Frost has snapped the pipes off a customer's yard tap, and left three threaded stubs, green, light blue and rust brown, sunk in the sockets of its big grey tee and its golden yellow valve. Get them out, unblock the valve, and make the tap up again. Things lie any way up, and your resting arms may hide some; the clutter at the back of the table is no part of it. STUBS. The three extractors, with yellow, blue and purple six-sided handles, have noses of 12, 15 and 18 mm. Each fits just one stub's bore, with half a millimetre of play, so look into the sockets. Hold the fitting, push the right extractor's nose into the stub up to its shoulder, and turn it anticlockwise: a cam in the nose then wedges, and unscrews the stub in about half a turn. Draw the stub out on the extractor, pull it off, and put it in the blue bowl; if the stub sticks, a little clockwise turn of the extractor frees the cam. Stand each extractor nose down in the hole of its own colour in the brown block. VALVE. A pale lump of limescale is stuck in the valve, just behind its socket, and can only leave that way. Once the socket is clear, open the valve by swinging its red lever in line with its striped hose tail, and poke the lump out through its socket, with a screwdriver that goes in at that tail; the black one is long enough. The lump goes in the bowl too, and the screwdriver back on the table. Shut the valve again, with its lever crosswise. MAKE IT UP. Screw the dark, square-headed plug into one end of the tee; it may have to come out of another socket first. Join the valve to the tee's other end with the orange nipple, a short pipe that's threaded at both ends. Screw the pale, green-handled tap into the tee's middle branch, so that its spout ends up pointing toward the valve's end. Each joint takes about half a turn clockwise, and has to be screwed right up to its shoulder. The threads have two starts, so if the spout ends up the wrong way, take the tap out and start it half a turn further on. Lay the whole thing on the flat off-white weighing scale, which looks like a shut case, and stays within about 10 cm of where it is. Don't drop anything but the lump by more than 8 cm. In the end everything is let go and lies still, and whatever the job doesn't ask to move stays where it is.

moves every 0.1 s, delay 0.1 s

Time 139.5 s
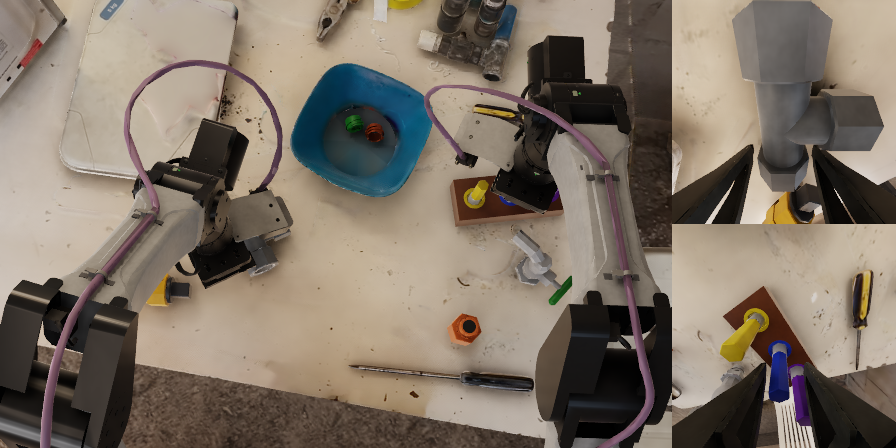C576 R557729320501600503543497590039 L462742302500600500543500410058

R498504497
R499503498
R499502498
hold
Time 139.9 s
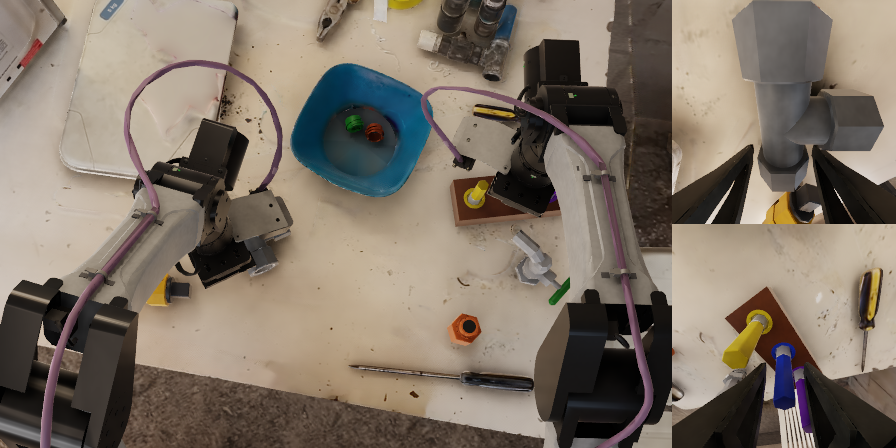C576 R556730320501600501544498590039 L462742302500600500543500410058

hold
hold
hold
R500500500500500500462 L499500500500500500460
